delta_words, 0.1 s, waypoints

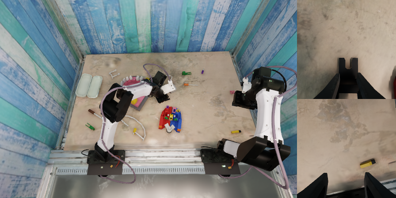R 430 727 384, 5 98 21, 96 0 -27, 44. L 90 898 533, 47 86 20, 38 1 -93, 21. Camera 924, -2 86 50, 100 2 0

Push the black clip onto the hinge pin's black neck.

R right 0 tipaway 0 close 1 L left 2 near 2 tipnear 1 tipleft 1 close 9
